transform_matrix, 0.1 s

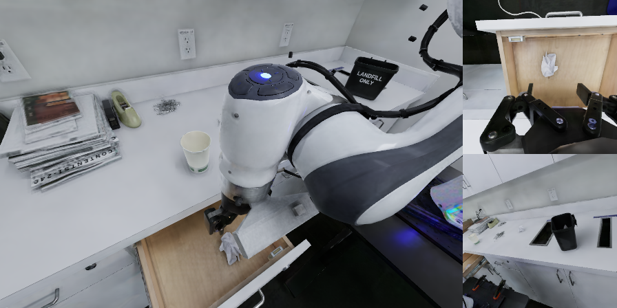R 591 -308 33, -2 -2 -100, 100 -8 -2, 80. Camera 731 -171 448, -44 -56 -70, -82 57 6
matrix: 0.080 0.997 -0.025 0.591 0.997 -0.080 -0.022 -0.308 -0.023 -0.023 -0.999 0.033; gripper: 0.080

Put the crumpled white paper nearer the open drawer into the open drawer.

matrix: 0.080 0.997 -0.005 0.592 0.997 -0.080 -0.004 -0.307 -0.004 -0.004 -1.000 0.030
